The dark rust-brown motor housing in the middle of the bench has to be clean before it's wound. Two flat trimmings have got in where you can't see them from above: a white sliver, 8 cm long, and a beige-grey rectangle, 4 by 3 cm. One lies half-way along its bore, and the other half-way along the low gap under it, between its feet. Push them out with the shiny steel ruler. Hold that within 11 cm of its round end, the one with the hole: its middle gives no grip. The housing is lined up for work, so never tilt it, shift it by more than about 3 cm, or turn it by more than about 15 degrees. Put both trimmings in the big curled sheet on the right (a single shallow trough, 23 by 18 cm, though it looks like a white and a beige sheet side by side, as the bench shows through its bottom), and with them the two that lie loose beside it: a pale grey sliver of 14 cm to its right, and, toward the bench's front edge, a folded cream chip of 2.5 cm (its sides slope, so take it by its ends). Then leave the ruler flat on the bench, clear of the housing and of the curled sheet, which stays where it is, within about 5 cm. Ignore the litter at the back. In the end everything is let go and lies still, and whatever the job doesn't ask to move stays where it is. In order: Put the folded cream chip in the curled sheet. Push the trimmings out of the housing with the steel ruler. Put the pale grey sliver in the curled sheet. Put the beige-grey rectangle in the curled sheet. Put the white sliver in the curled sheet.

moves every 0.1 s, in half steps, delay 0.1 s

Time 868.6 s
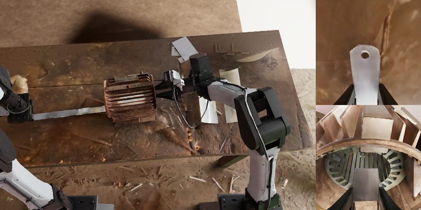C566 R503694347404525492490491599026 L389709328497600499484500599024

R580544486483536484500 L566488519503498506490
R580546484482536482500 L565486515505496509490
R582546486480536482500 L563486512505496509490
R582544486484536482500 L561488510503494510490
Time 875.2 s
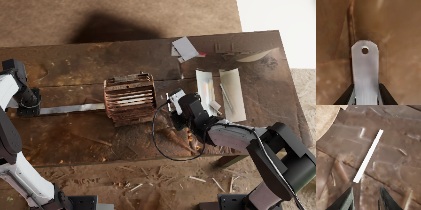C566 R521714338466575556585499552028 L389713336485599499492499600024

R488478521508508505500 L477504508503512486490
R486480519506506503500 L483502506505510486490
R484482517506504503500 L491500509507510487490
R484480517506504503500 L497500510507510487490
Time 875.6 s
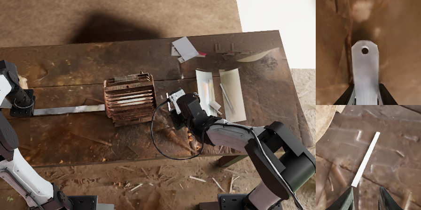C566 R521714339468575558587499550028 L383715336485599499494500600024

R487486511 L497500510505510486490
R493494505 L497500510505508486490
L495500510507508487490
L501500508507506487490
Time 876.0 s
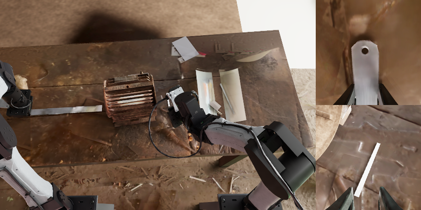C566 R519712341468573560587499548028 L380715336486599499496500600024

L507500507505506486490
L511500507505506486490
L511500507505506488490
L514500505505506488490
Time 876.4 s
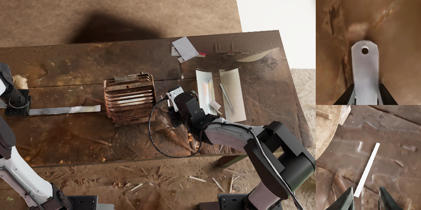C566 R519712341468573560588499548028 L379715336487599500496500600024

L514500505505506488490
L512500505505504488490
L512500505505504490490
L512500505505504492490
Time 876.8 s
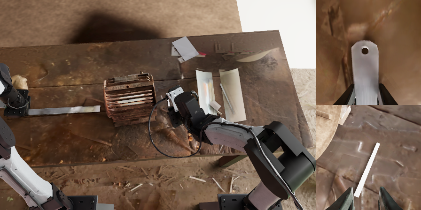C566 R519712341468573560588499548028 L378715336488599500497499600024

L512502503503502494490
L512502503503502494490
L512502503
L512502503
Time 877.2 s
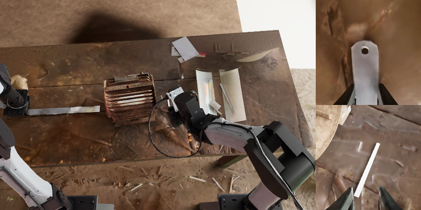C566 R519712341468573560588499548028 L378715336489599501498499600024

L510502501
L508502501
L508502501
L506502499
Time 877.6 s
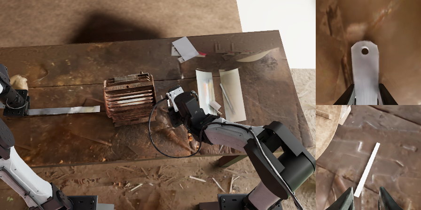C566 R519712341468573560588499548028 L379715336491600501498498600024

L506502499
L502502496
L502502496
L502502496
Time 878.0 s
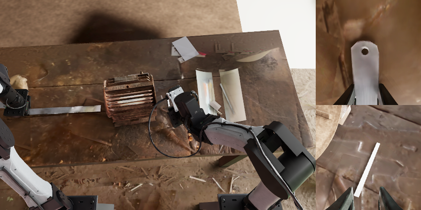C566 R519712341468573560588499548028 L379715337492600502498497600024

L502502496
L500502496
L500502496
L500502496
L500500496
L500502496
hold
R491514505500498502500 L500500496498500502516
R481528510498496504500 L500500496498500502516
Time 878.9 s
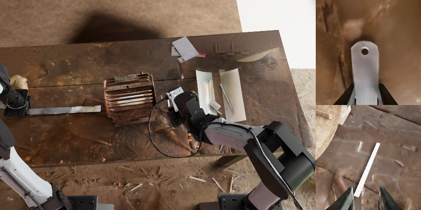C566 R519712341468573560588499548028 L379715337492600503498497600025

R483540508 L498498498498500502513
R490540503 L490496497
R494526499 L490488499
R501524494 L490480499
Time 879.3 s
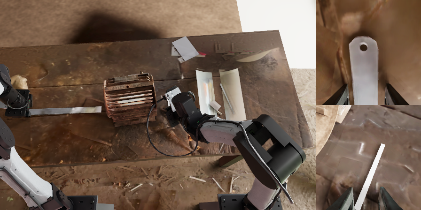C566 R517717344467572561587499549028 L381715337493600502499497600038

R503524490 L497454492500498504507
R505524488494498497500 L499426488503498506507
R505524488494498497500 L497406490509498509500
R505524488494498497500 L492410501513498511500
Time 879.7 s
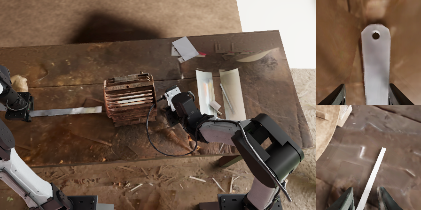C566 R516716344466571561587500549028 L383712332497600497499503600045

R505524488494498497495 L489438507511500509500
R505524486494498497495 L487464511507500509500
R507524487494498495494 L487474513507500509500
R509522487494500495494 L487474513507500509500
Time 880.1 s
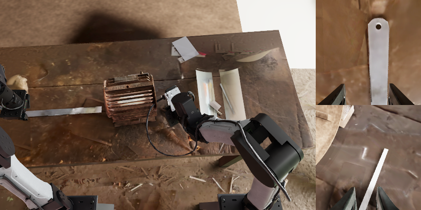C566 R516717344464571561587501550023 L384706331495600499498501600045

R511522489494500495494 L487474513507500509500
R513522489494502495494 L487474511507500507500
R513522489495502493494 L487474511507498507500
R515522491495502493495 L487476511505498507500
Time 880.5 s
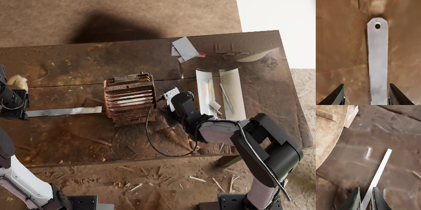C566 R515717344463571560586502551013 L384705331495600500499500600045

R519522492495504493495 L487482509505500507500
R519522494495504493500 L489490505
R519522494495504493500 L494494501
R517518494497504494500 L496498500
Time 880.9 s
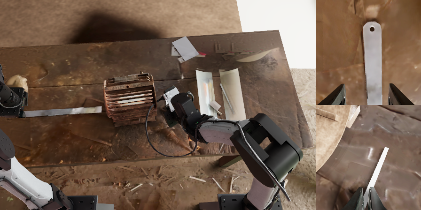C566 R514717343462571560586502551008 L383703332493600502498498600045

R517518494497504494500
R521502490497504494500
R523488486497504494500
R524478484497504494500
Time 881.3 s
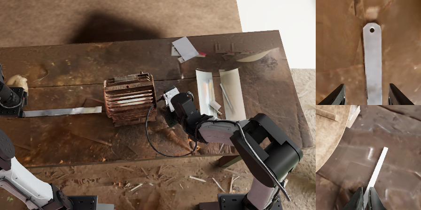C566 R514716343463571560586502551008 L382703332492600502498498600045

R521470486
R517464492
R513460495
R510456499506502503500
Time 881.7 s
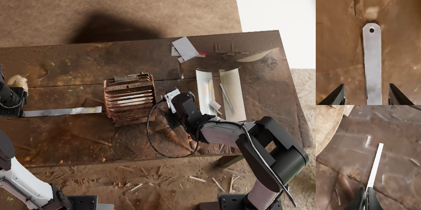C566 R517716340466575556586501551005 L382703332492600502498498600045

R508452501508502505500
R506446503510502505500
R504442504511502507500
R501442510513502507500
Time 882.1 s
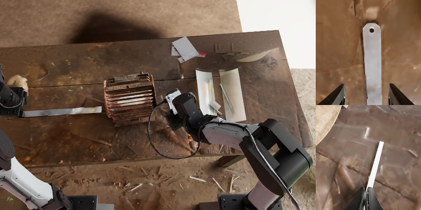C566 R519716338468578554586500551004 L382703332492600502498498600045

R497442514513502507500
R494442516513502509500
R494442518515502510500
R494442518515502510500
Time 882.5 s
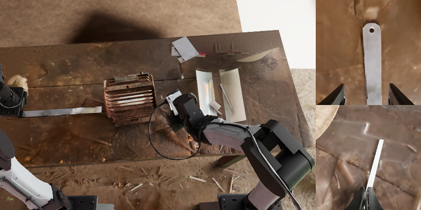C566 R519716337468578554586500551004 L382703332492600502498498600045

R494442518515502510500
R494448518513502507500
R497464514510502505500
R499482510506502503500
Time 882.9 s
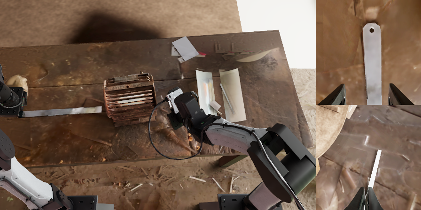C566 R519711338466575557586500551004 L382703332492600502498498600045

R499490508
R497492506
R498492504
R498494504
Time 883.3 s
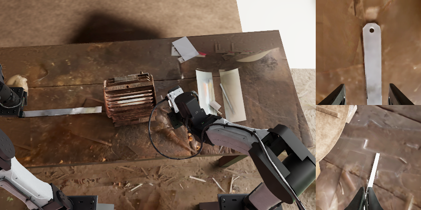C566 R519710339466574558587500550004 L382703332492600502498498600045

R498494504
R498496502
R498496502
R498496502
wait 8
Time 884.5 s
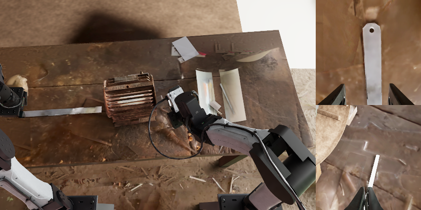C566 R519709339466573559587500550004 L382703332492600502499498600045

hold
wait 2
R504510496492508495521
R509520493483516490521
R508534497481520490510
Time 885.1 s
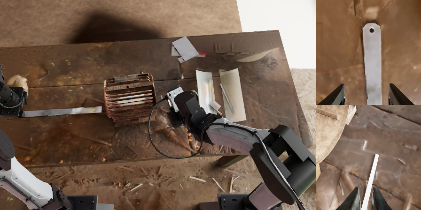C566 R519709339468576557587499549020 L382703332492600502499498600045

R500548500483520492500
R501566494484516494500
R503576488486510495500
R503562488490506497500
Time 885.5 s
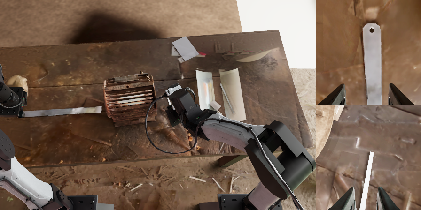C566 R519712341475579556591500542025 L382703332492600502499498600045

R504552484492504495500
R506546482490502495500
R508546481490502495500
R508544481490502495495
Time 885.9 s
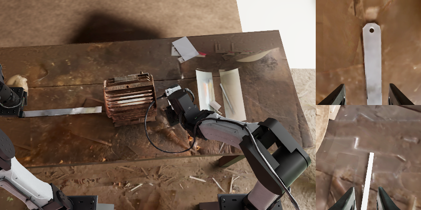C566 R519714341475579556591500540025 L382703332492600502499498600045

R508544481490502495495
R510544479491502493494
R508544479491502493494
R508538481490500495494
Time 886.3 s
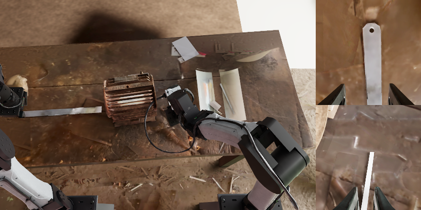C566 R519716341475579556592500540017 L382703332492600502499498600045

R508526485494500495494
R509522487494500497495
R509520487494500495495
R511520489494500495495
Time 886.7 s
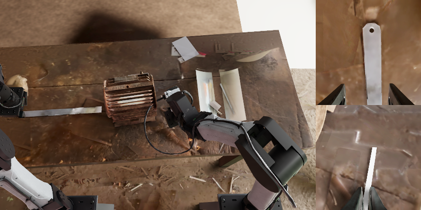C566 R518717340475580555592501540007 L382703332492600502499498600045

R511520489494500495495
R511520489494500495500
R511518489494500495500
R511518491494500495500
R514476483494500495507
R518434478494500495500
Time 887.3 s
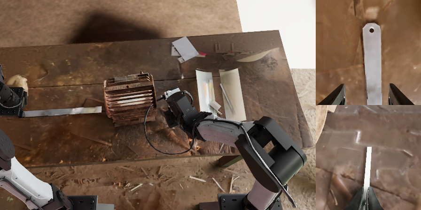C566 R518717340476580555592501540005 L382703332492600502499498600045

R512432485
R491434509507500507500
R480440522513500511500
R477438526515500514500
